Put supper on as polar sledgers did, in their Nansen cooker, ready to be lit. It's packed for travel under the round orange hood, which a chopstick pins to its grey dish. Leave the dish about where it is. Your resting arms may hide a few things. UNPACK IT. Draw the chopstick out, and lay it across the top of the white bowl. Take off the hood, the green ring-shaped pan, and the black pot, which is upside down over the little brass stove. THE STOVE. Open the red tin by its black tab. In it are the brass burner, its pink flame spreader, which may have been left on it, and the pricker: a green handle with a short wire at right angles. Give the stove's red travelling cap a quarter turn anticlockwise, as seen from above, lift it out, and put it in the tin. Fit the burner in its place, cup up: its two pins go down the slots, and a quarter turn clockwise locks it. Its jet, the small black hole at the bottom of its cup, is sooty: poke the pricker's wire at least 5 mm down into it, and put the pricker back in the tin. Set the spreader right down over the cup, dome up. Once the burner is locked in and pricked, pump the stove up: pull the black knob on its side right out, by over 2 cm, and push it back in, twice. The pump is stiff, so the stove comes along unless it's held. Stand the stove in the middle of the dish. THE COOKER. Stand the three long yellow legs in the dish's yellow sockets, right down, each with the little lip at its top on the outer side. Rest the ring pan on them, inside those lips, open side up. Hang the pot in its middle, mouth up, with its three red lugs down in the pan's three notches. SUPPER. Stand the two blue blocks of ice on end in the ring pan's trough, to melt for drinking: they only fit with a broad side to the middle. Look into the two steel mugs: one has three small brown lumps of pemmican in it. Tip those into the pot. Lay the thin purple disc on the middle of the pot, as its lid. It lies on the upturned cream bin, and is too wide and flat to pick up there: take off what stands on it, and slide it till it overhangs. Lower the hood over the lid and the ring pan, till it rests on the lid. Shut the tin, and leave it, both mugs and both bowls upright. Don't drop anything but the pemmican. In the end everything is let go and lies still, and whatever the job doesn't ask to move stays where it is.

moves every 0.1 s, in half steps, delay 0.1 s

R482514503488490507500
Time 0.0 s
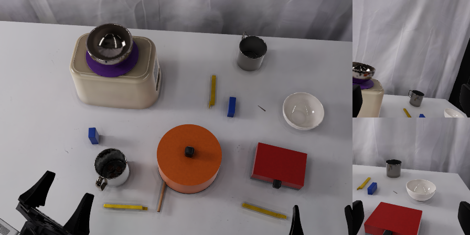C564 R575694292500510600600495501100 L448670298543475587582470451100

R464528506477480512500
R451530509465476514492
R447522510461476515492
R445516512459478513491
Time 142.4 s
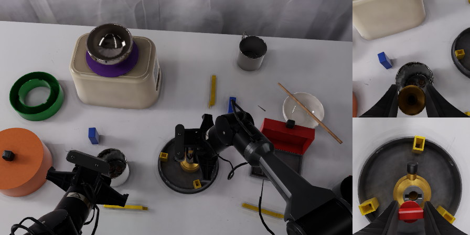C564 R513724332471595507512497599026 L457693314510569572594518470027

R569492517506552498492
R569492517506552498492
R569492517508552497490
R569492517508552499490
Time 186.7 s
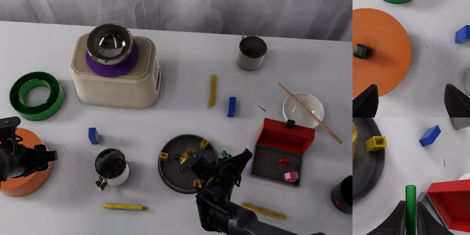C564 R534721328526572564569440540011 L414700322493591541598499518067

R546516495484532535490
R544516495486532535490
R542516499488532535490
R540514501490534535490
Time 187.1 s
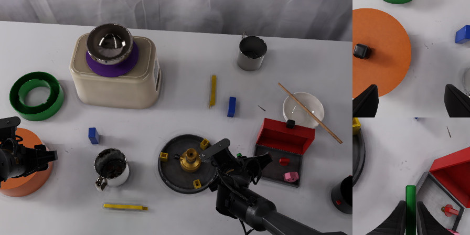C564 R543724327525582552585456528011 L414700322493591541598499518067

R538512505492534535490
R537512508492534535490
R533510514496534534490
R529510518498534534490
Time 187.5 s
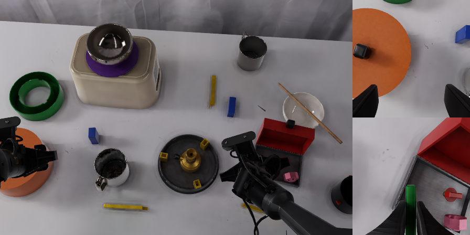C564 R552728328522588542595472509011 L414700322493591541598499518067

R528508524500534534490
R526508530502534536490
R523510539504534536490
R521510547504536534490
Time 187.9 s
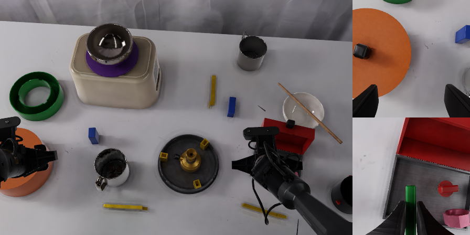C564 R558730330515591537599488488011 L414700322493591541598499518067

R513534541506526528490
R504558536505518520490
R498552526507508514490
R495536516505504508490
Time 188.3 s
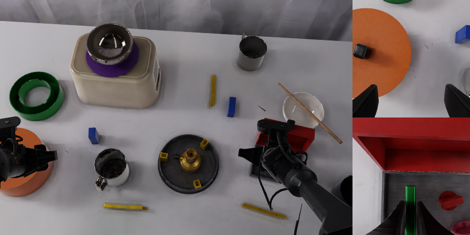C564 R561738335510593536597499474011 L414700322493591541598499518067

R497520510504500504490
R497516510
R497518508
R496512506
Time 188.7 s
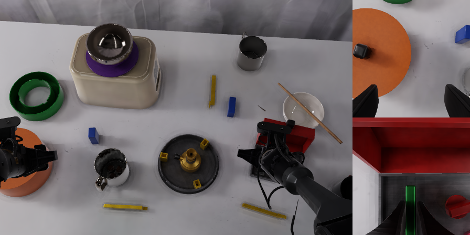C564 R561741335510593536596500474011 L414700322493591541598499518067

R496506506
R496502506504498504514
R496500506504498504512
R496500506502498504509
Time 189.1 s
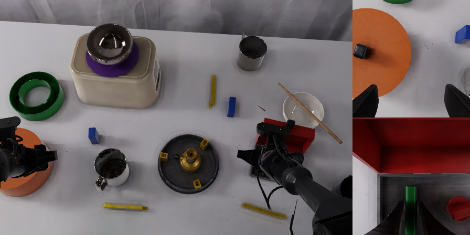C564 R561742335510592537596500474021 L414700322493591541598499518067

R496500506
R496500506
R496500506
R498464504504498502500
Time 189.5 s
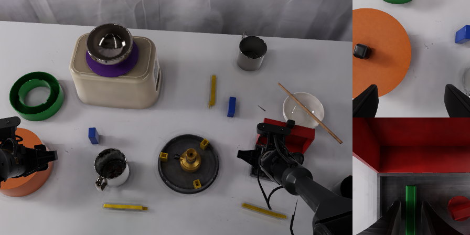C564 R561742335510593537596500474021 L414700322493591541598499518067

R500428504506496502500
R510416493518486501505
R519420483528478500505
R526440474534472500507
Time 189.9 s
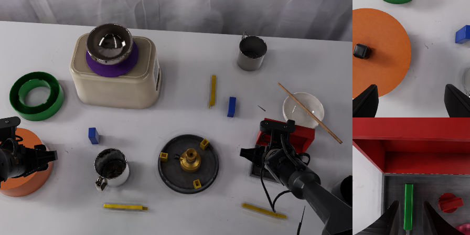C564 R562732333507590543598502478025 L414700322493591541598499518067

R526454472536468498505
R528460470538468497508
R530464468540468497506
R532472466538470495509
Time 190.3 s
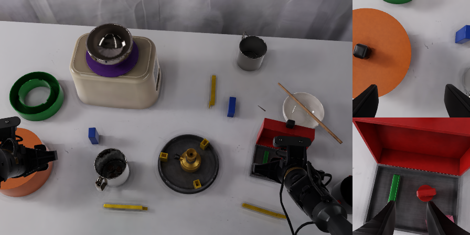C564 R568727327500581558600504494034 L414700322493591541598499518067

R528480470536474496507
R522482474530478496500
R513484485524484496500
R507490491518490499505
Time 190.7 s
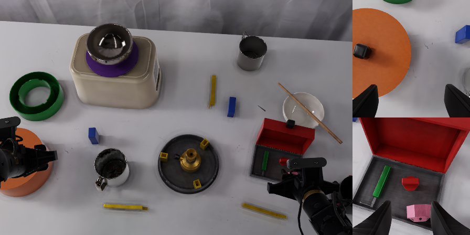C564 R574726321495573569600502505040 L414700322493591541598499518067

R506496494514492499505
R508498495512494501500
R506500498510496501500
R504502498508496501500
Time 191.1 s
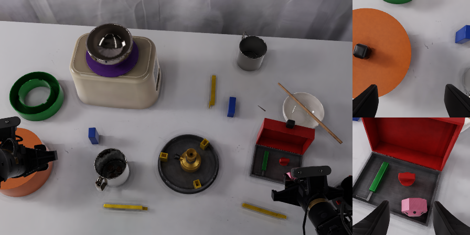C564 R575727319493569572600502508045 L414700322493591541598499518067

R504504496508494499500
R506506494506496502500
R502504498506496500500
hold
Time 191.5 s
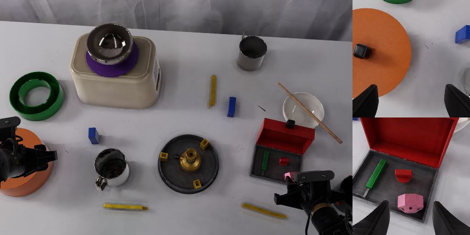C564 R576729318492568573600502509045 L414700322493591541598499518067

R496498502
R498496504
R498496504
R498496504
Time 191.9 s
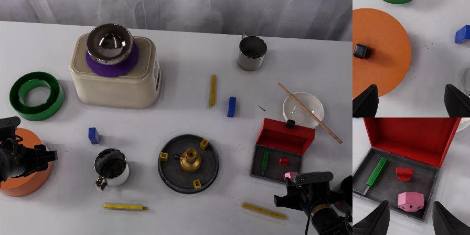C564 R576729318492568573599501510045 L414700322493591541598499518067

R498496504
R498496504
R498496504
R498498504
R500498502
hold
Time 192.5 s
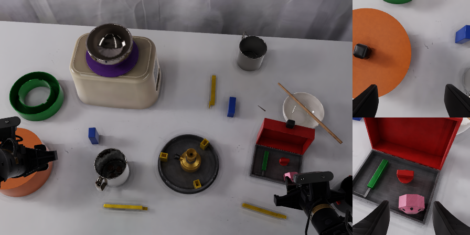C564 R576728318491567574599502511045 L414700322493591541598499518067

hold
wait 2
R499528512
R498554526
R500546524
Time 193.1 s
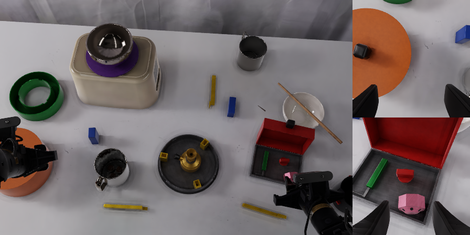C564 R576733319491568573599503510045 L414700322493591541598499518067

R500534522
R497530518
R495520512
R497508510
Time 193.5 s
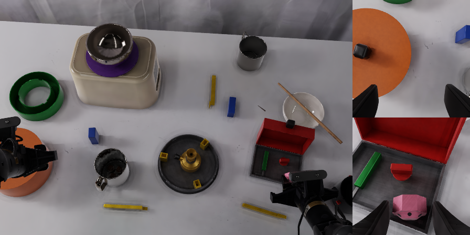C564 R576739322491568573599503510045 L414700322493591541598499518067

R496500506
R496498504
R496498504502500498460
R496498504502500498460
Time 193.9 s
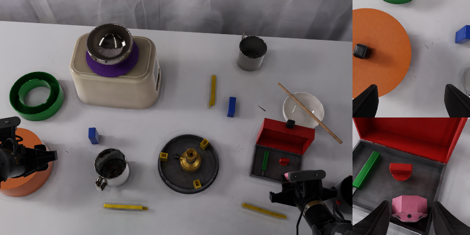C564 R576739322491567574600502510035 L414700322493591541598499518067

R496498504502498498466
R498498502500498500466
R496498502500498500466
R497474492
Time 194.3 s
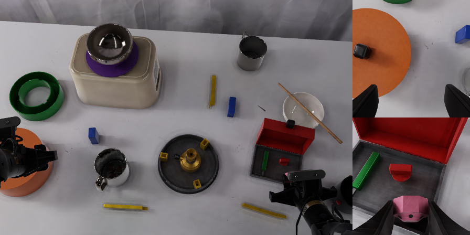C564 R576739322492567574600502509035 L414700322493591541598499518067

R499450482
R500438474
R500442472
R501464480
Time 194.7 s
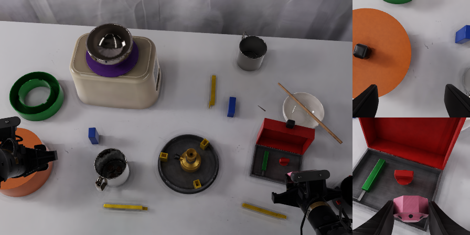C564 R576731319491567574599502510035 L414700322493591541598499518067

R501482490
R504492498
R504492502
R502492504
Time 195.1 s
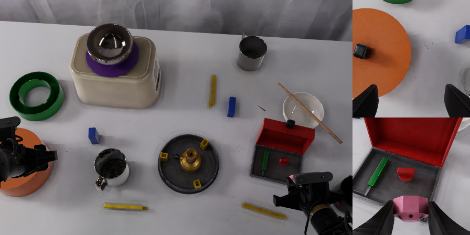C564 R576729318491568573599503510035 L414700322493591541598499518067

R502492504
R502492504
R502492502
R502492504
R502492504
R502492504
R502492504
R502492504
R477478510501506510490
R449466516500514522490
R445466516498514524490
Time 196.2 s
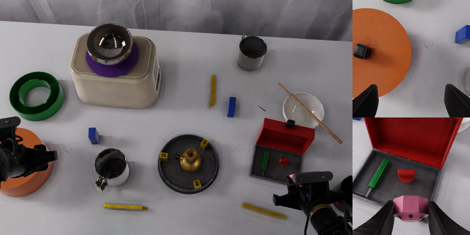C564 R573727319490567573599506508035 L414700322493591541598499518067

R443468516494520530490
R439470516490524535490
R435472516487526539490
R437474514485528541490
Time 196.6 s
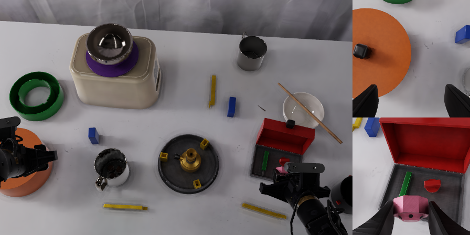C564 R563723321487569572597522496035 L414700322493591541598499518067

R439478514483528541490
R441482512481528539490
R445486512477528538490
R447494510474528536490
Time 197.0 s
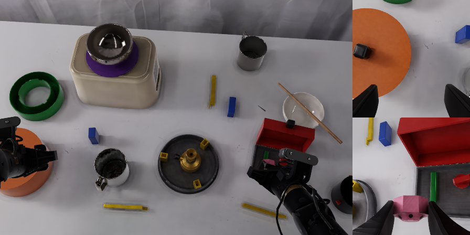C564 R554718324483571568589541479035 L414700322493591541598499518067

R446496508472526536490
R446498508472526536490
R448498508472526534490
R448498508470526534490
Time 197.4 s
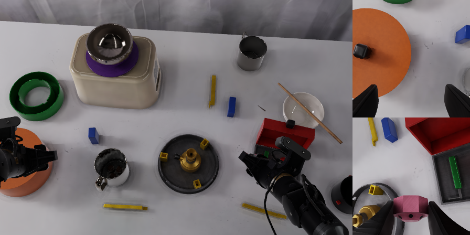C564 R546717325478576561575553460035 L414700322493591541598499518067

R450498505470526532490
R448500506470524532490
R448500506468524532490
R450500505468524532490
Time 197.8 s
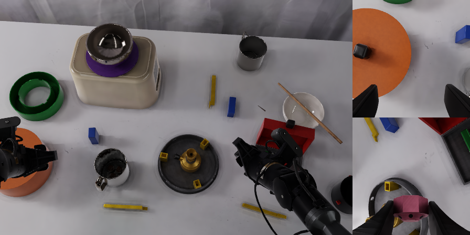C564 R539715327473581553557557441035 L414700322493591541598499518067

R450500503468524532490
R448502504468524532490
R448502504466522532490
R448502504464522533490
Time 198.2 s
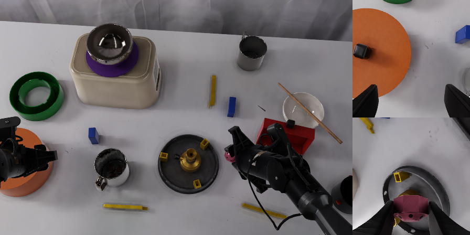C564 R531714329466583544538555426035 L414700322493591541598499518067

R450502501464520531490
R452502501464522531490
R454504503464522531490
R454504505462522531490
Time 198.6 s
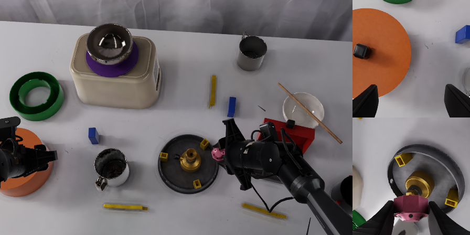C564 R523714329456584533520545413035 L414700322493591541598499518067

R454504505460520531490
R454504505460518529490
R456504503460518529490
R456504503460518529490
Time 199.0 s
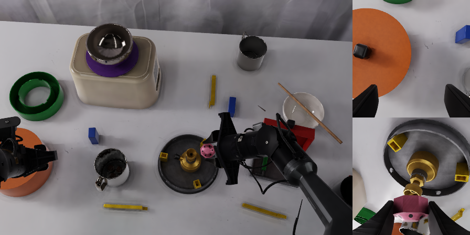C564 R516714331447582522504529404035 L414700322493591541598499518067

R456506503460516529490
R460506501462514527490
R466504498467510522490
R476508498477506516490
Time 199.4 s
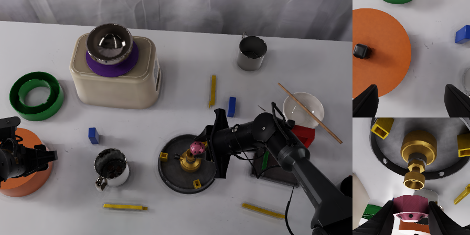C564 R511715332438577513493511401035 L414700322493591541598499518067

R484512497485504509490
R488516499488502507490
R490518499488502507490
R488520499488502507490
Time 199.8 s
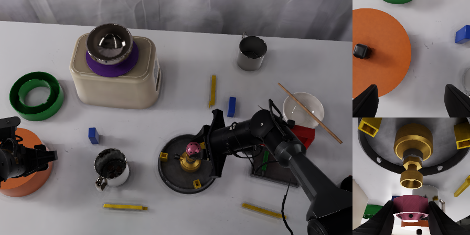C564 R509716332436576510491505401035 L414700322493591541598499518067

R490514499490502507490
R492508497494500504490
R494504496
R496504496
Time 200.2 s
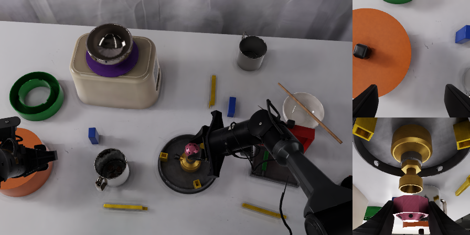C564 R508718332435575509489502401035 L414700322493591541598499518067

R496504496
R496504496
R496504496
R496504496
R496504496
R498502496
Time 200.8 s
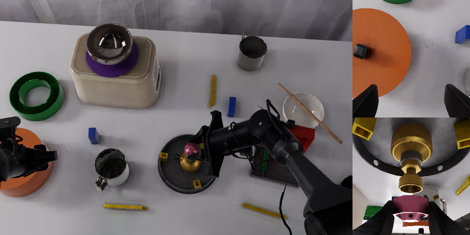C564 R508718332434575508489502401035 L414700322493591541598499518067

hold
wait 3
R500504500
R500508502
R502510502
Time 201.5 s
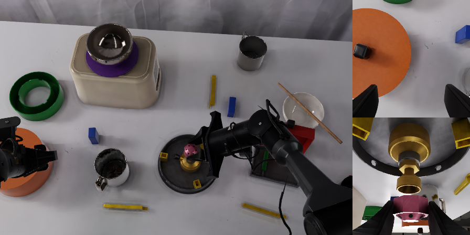C564 R508718332434574507490501401035 L414700322493591541598499518067

R502510502
R502510502
R502512502
R502510500
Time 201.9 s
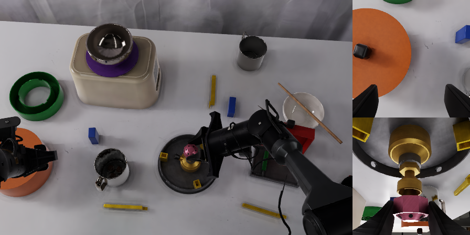C564 R507719332433574507491501400035 L414700322493591541598499518067

R502508502
R502506502
R502506502
R502504502
R502504502
R502506502
R502504502
R502504502
R502504504
R502504504
R502504504
R502504502
R502504502
R502504502
